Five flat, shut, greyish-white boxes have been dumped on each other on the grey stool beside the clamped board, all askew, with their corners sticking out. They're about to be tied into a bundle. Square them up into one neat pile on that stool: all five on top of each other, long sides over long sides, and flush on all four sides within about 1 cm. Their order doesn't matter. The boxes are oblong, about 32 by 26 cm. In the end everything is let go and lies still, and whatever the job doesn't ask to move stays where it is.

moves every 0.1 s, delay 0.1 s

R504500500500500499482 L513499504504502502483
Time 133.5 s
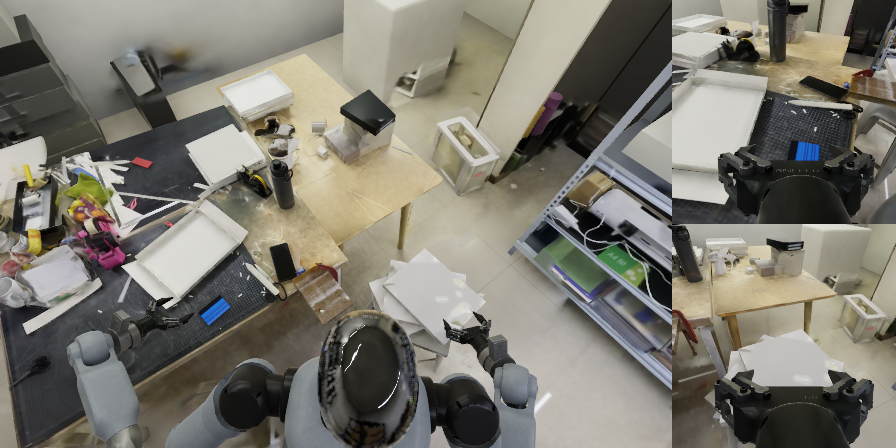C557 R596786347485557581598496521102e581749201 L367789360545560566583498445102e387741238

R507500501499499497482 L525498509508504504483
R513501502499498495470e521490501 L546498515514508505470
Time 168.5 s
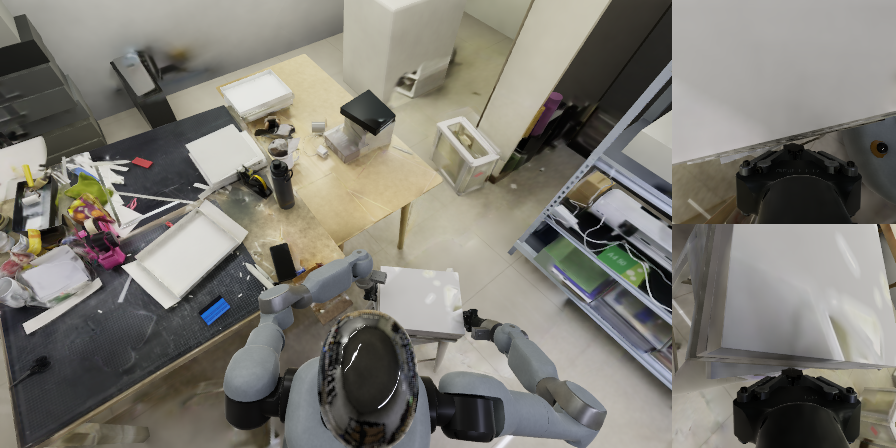C557 R622860376470574561507438578000e638740267 L539859384529595489468498405000e450759341

R471498518502491505500 L531489485495497494500
R471502508501494505500 L529491488497499494500
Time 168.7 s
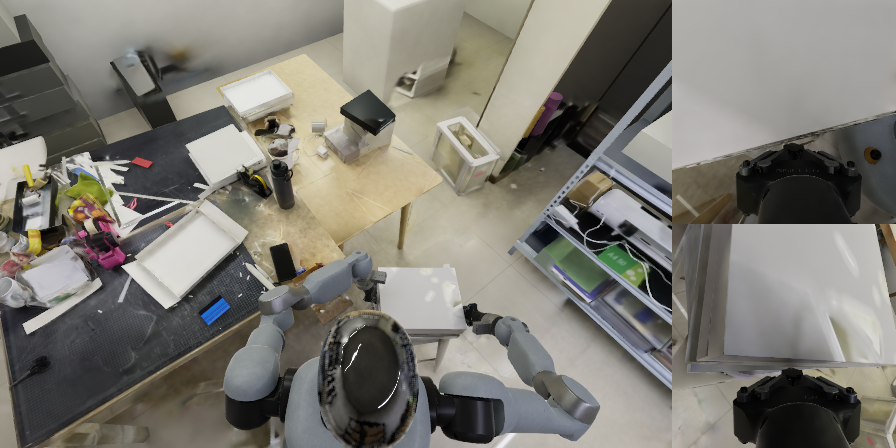C557 R622860380468574560503438578000e637743270 L540859383530595487473495404000e450760340

R472503503501496505500 L526493491498501495500
R479504499500497504500 L519496493499501497500e507497503
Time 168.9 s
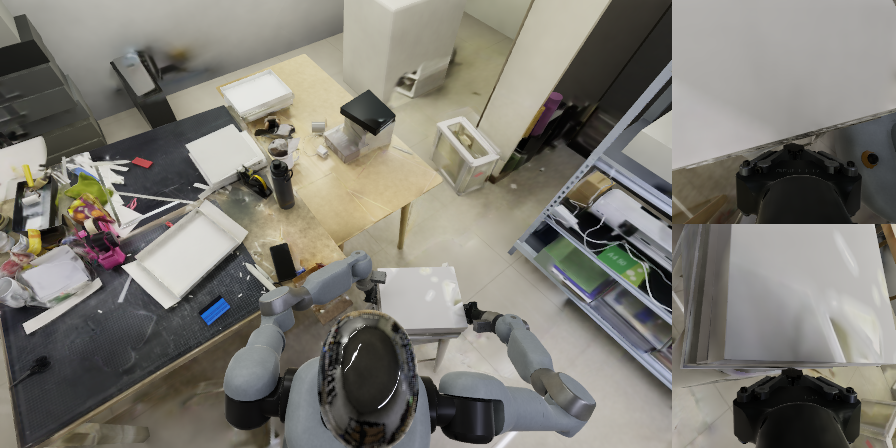C557 R623861381468574559502438578000e636744272 L540860382530594486475494403000e450760340

R487503498500498503500 L512498495500501498500
R492501499500499502500 L505499499500501499500
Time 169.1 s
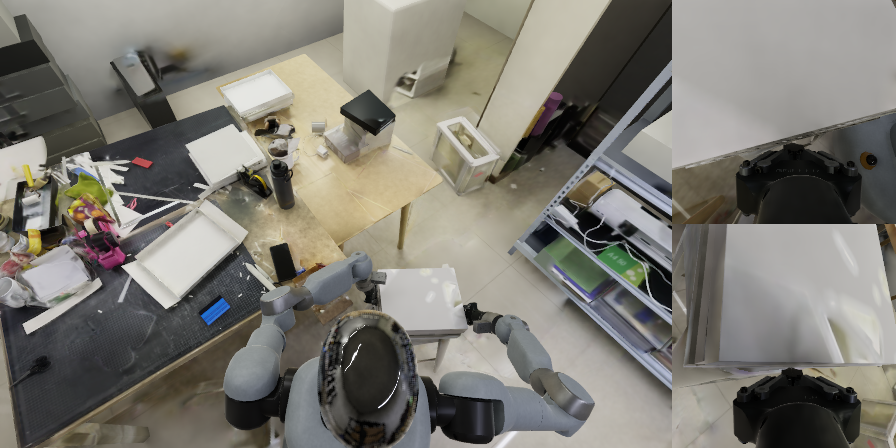C557 R623862381468574559502438579000e636744272 L540861381530594485475493403000e451760340

R498500499500500500500 L499501501500500500500
R503500499500501499500 L495501501500500502500
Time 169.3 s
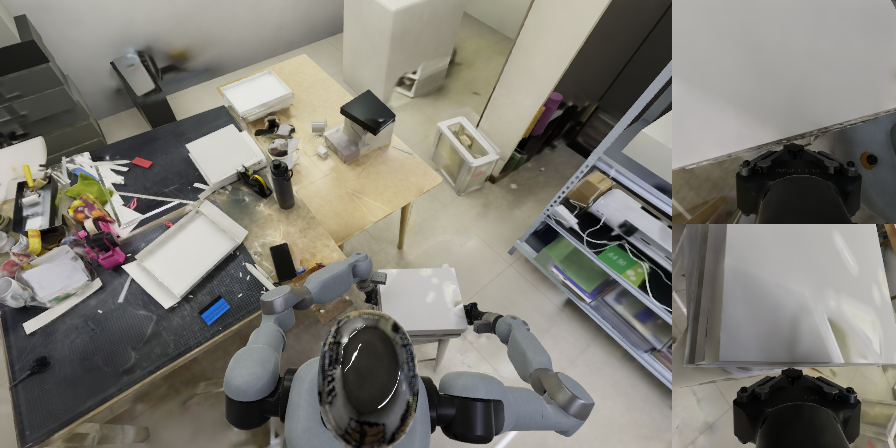C557 R623862381468574559502438578000e636744272 L540861381531594485475493404000e451759341

R507500499500502498500 L491501501500500503500
R509487499498502498500 L491487501500503500500
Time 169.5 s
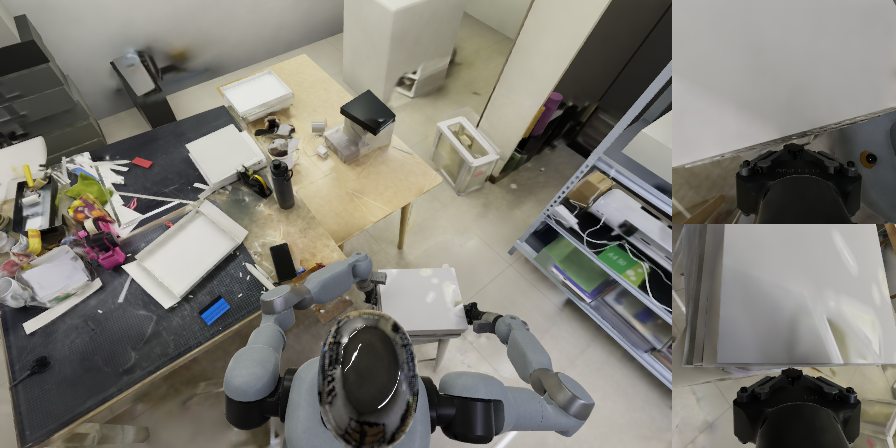C557 R624862381469574560502438578000e636744272 L540861382529594485475493404000e450759341

R507473499496501499500 L491474501501506498500
R506450501494500500500 L495453502502510493500
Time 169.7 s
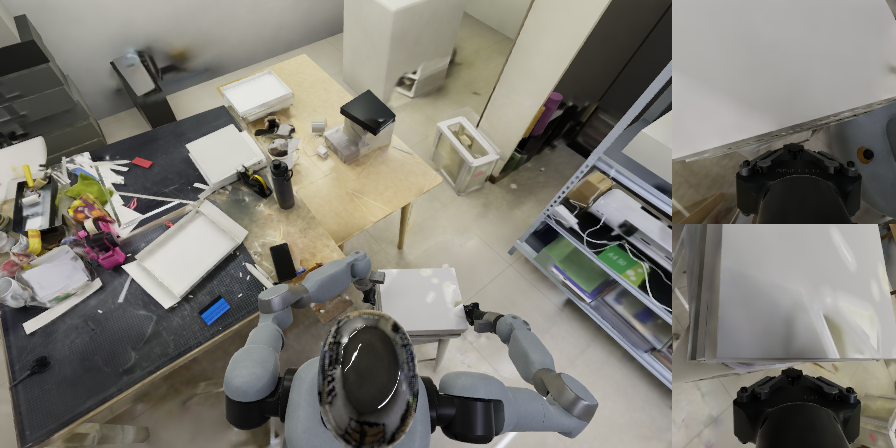C557 R626860380471576558503440580000e638741271 L537858382529594484472493404000e448758342

R503437502492499500500 L501439500502514489500
R504428505492499499540 L499432502503514488540
